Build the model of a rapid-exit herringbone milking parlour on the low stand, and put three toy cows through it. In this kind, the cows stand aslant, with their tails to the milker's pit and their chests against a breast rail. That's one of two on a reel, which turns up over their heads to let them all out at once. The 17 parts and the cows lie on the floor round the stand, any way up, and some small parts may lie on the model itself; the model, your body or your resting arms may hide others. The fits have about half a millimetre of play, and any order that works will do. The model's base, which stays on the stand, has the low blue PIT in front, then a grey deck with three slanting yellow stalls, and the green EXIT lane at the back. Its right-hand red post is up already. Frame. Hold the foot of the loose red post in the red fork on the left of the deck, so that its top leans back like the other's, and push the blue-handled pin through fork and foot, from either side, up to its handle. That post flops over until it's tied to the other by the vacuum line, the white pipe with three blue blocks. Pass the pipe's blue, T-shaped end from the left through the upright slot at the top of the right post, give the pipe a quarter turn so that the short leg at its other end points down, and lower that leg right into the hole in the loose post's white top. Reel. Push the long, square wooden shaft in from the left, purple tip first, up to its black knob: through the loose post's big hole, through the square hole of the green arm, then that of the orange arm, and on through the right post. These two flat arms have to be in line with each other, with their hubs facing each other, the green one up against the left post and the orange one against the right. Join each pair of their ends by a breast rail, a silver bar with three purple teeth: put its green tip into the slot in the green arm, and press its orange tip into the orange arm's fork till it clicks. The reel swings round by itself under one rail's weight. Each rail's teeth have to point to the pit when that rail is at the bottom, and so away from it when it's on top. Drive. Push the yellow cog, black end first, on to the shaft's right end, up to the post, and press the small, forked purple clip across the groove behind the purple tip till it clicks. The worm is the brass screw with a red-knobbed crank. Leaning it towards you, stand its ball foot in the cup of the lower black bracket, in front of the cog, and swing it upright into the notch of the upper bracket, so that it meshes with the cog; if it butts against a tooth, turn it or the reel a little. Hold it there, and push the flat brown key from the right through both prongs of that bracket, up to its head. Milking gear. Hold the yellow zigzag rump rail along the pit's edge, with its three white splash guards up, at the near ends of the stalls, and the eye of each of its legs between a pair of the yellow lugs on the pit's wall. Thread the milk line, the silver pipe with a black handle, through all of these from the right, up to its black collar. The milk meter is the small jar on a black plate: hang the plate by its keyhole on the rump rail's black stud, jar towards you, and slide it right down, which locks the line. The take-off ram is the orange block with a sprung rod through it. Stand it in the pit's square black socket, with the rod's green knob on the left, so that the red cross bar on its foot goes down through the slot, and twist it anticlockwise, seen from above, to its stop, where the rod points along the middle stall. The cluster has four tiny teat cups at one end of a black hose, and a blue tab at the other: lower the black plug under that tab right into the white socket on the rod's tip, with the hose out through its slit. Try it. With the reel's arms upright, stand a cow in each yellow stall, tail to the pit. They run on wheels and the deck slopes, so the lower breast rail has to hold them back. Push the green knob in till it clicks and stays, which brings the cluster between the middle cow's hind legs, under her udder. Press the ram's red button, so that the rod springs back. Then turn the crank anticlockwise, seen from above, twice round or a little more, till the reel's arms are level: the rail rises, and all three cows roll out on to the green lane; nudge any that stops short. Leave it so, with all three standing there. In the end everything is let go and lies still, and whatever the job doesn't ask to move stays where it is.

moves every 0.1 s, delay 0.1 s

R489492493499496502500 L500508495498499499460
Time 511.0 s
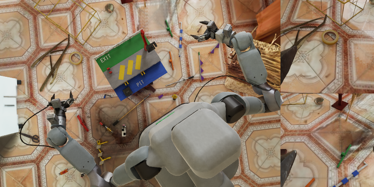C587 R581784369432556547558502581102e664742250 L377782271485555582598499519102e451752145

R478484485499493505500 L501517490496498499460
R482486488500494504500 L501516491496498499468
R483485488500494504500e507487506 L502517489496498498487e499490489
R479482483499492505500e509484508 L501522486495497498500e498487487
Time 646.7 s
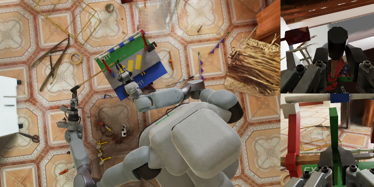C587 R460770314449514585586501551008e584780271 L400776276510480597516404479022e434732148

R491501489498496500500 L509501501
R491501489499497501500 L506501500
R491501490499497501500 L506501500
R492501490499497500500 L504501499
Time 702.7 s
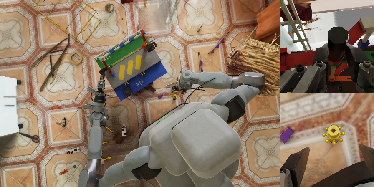C587 R566857270495596473599501487070e653750276 L442776304514489598507401488022e437739150

R501503503
R499500503
R501500504
R500500504
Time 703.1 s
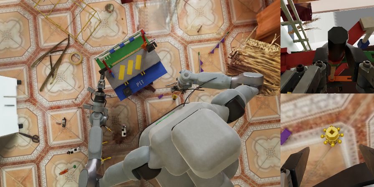C587 R567858270497596473599500488070e652751276 L442776304514489598507401488022e437739150

R500500504
R500500504
R500500503
R500500502
hold
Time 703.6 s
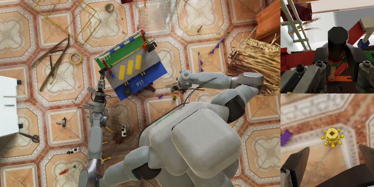C587 R567858271497596473599500488070e652751276 L442776304514489598507401488022e437739150

hold
R500508498500499500486
R499517495500498500486
R498521491499498500490
R499520491500497500500
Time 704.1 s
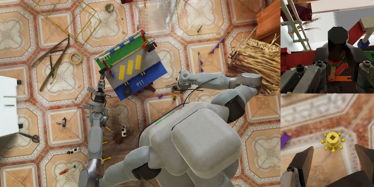C587 R566863270497596474599500489058e650753275 L442776304514489598507401488022e437739150

R500512494
R499510493
R499511495
R499511494
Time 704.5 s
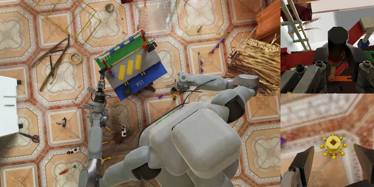C587 R566868269498597475600500491057e648755273 L442776304514489598507401488022e437739150

R500509495
R499508496
R499505497
R499505496
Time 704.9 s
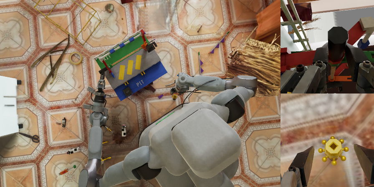C587 R566872268498597474600500491057e647757272 L442776304514489598507401488022e437739150

R499506496
R499507495
R499504496
R499501497
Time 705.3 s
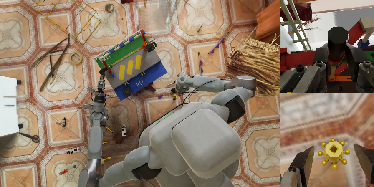C587 R566874267498597474600500491057e647758272 L442776304514489598507401488022e437739150

R499500498
R499500498
R499500498
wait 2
R499500499499500500460
R499500499499500500460
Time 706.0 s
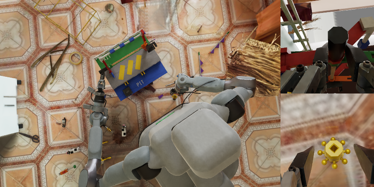C587 R566874267498596474600500491051e646758272 L442776304514489598507401488022e437739150

R500500500500500500460
R501500500500500500473
R501500500500500500479
R501500500500500500479
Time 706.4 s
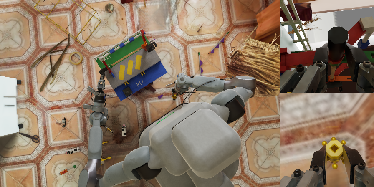C587 R566874267498596474600500491022e647757272 L442776304514489598507401488022e437739150

R501500500500500500479
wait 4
R500482500
R500464500
R497454513502501507490
R497453524504502513490
R502454533506502515490
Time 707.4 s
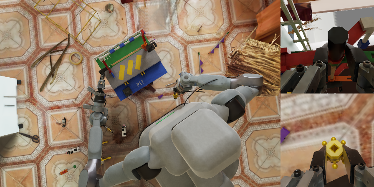C587 R567860270492596475599506490022e654748275 L442776304514489598507401488022e437739150

R500454533506502516490
R501455534506502516490e525435515
R500456534506501516490e517431519
R500457535505502515490
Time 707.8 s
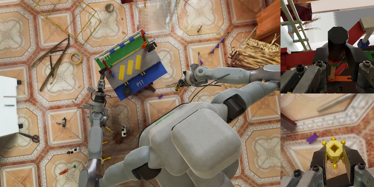C587 R567841284468593484594531488022e664721283 L442776304514489598507401488022e437739150

R499458536505502514490
R497460537506501513490
R496461535505501512490
R495462535505501512490
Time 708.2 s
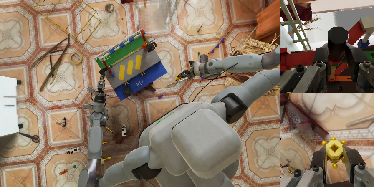C587 R564823300447584492584552488022e660689299 L442776304514489598507401488022e437739150

R495464537505502512490
R492464541505503513490
R489464541506503514490
R487469540506503515490
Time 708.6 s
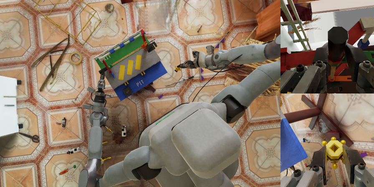C587 R560807315431572500572569490022e651673305 L442776304514489598507401488022e437739150

R485473536506503516490
R484481532507504517490
R483486527506504517490
R481487526506504517490
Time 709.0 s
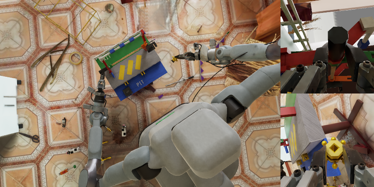C587 R553797327415553508553585494022e655679302 L442776304514489598507401488022e437739150

R479485527506503517490
R479483527506503516490
R479481529506504516490
R477478530506504516490
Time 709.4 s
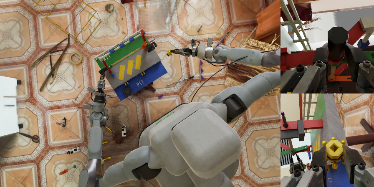C587 R545791336406531514531595499022e663700293 L442776304514489598507401488022e437739150

R476476531506504517490
R474472533506504518490
R474472535506504518490
R476474532506503516490
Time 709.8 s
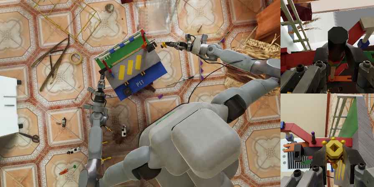C587 R534782347402505520507600506022e663724285 L442776304514489598507401488022e437739150

R479478528505503514490
R489488516502502507490
R497497506
hold
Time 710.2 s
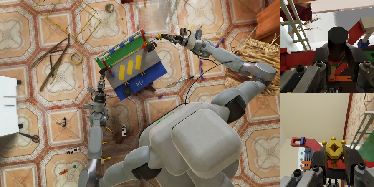C587 R528775355403490523492599511022e657738284 L442776304514489598507401488022e437739150

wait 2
R500500501494500497490
R501501501487500493490
R500498498486499491490
R498497496487499491490
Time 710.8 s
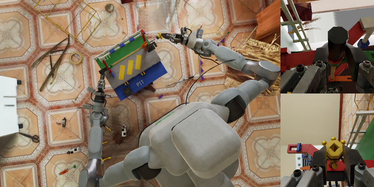C587 R529776357403500524499600498022e659732286 L442776304514489598507401488022e437739150

R498496495487499491490
R498497495486499492490
R498497496486499492490
R498498497486499491490
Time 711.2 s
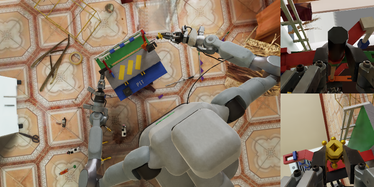C587 R529776356404518522513596476022e662722289 L442776304514489598507401488022e437739150

R497495499487499492490
R497495499487499492490
R499496499487499492490
R505494503484502492490e393672424
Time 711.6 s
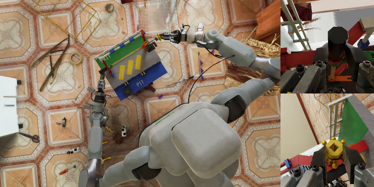C587 R526777354407534515526588460022e659729285 L442775304514489598507401488022e437739150

R510492506488502494490e404626446
R510492504492502497490e424583465
R509495503495502499490e453544480
R502492504
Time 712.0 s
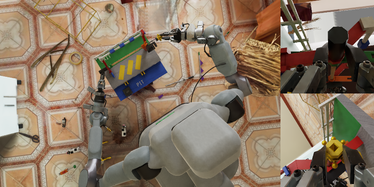C587 R528777355410542511532580449022e638765269 L442775304514489598507401488022e437739150

R501495503
hold
hold
hold
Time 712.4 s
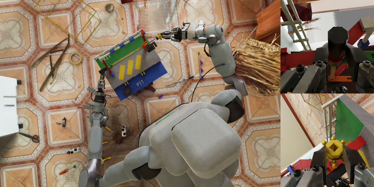C587 R528775355410542511531580449022e635768268 L442775304514489598507401488022e437739150

R497499499
R494499497501501500490
R494500497
R494500495e490507495
R495502496e489508495
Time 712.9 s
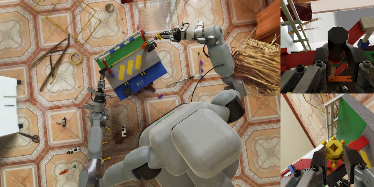C587 R526775355410541513530581450022e634769268 L442775304514489598507401488022e437739150

R495499498
R496499498
R497500498
R498500498
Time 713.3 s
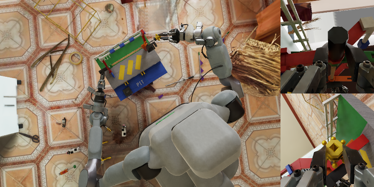C587 R525775354410542513530581450022e631771266 L442775304514489598507401488022e437739150

R498500499
R498500499
hold
hold
hold
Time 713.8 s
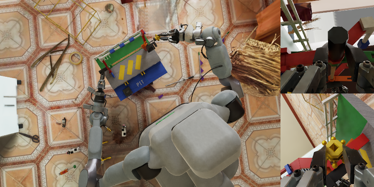C587 R524775353410542513530581450022e631771266 L442776304514489598507401488022e437739150

R497500499
R495499497
R495499497
R496499498
R495500498e490506496
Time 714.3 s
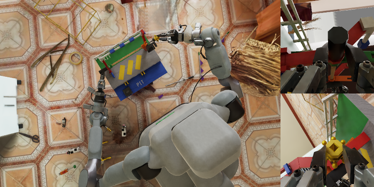C587 R523775353410542513530581450022e630771266 L442776304514489598507401488022e437739150

R495500497e489507496
R496499498
hold
hold
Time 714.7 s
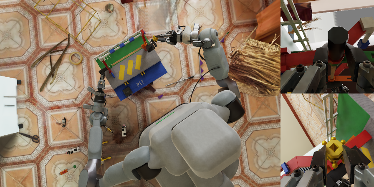C587 R521775351410541512530581450022e627773265 L442776304514489598507401488022e437739150

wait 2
R496500498
R492500495
R489499494
R490499494
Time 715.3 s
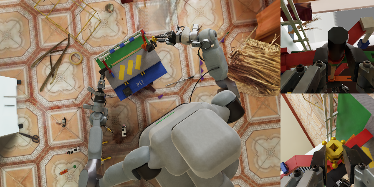C587 R519775350410542513530581450022e626774264 L442776304514489598507401488022e437739150

R493499496
R494499497
R494499497
R493499496e492504496
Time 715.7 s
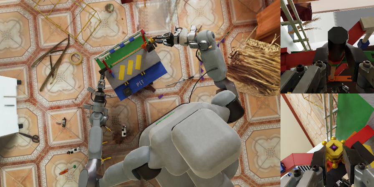C587 R516775349410542513531581450022e624774264 L442776304514489598507401488022e437739150

R495499497e492504496
R496499498
R496500498
R497499499
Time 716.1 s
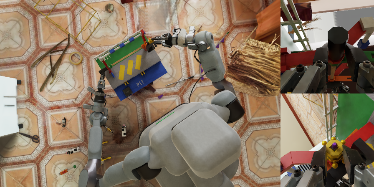C587 R514775347410542513530581450022e622776263 L442776304514489598507401488022e437739150

hold
hold
hold
R500499500500501500514 L500500500500500500514
R500499500500501500509 L500500500500500500514
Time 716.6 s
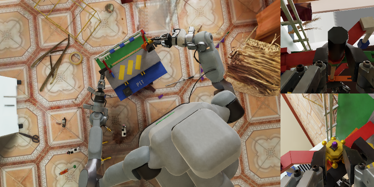C587 R514775347410542513530581449022e622776263 L442776304514489598507401488022e437739150

R500500500500500500507 L499500500500500500512
R501503500 L497502500
R501503500 L497502500
R501502499 L498502500
